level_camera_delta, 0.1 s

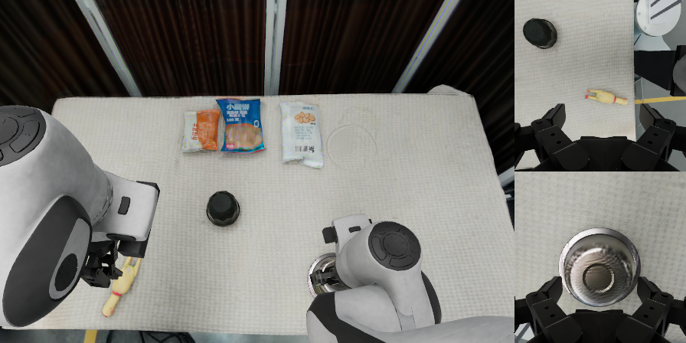R 190 818 113, 0 100 1, 98 0 19, 85. L -207 585 130, -2 100 -5, -11 -5 -99, 85. Camera 883, 1 92 40, 100 -1 0

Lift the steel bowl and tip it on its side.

R498515500499501500500
